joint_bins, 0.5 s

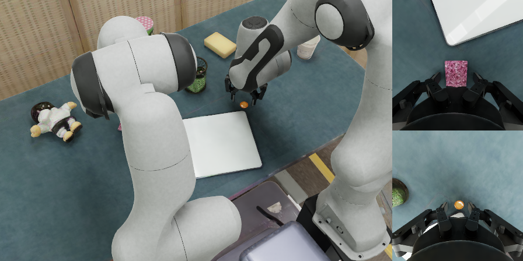R joints 8 16 1 -144 0 159 6, 459 -181 31, 0 0 -100, -67 -74 0, 56. L joints -5 27 -1 -129 2 154 70, 532 189 12, -2 1 -100, -83 55 2, 85. Camera -293 346 1121, 52 -24 -82, -42 -91 0

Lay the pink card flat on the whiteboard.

128 128 128 128 128 128 128 168 128 132 128 129 128 130 128 255
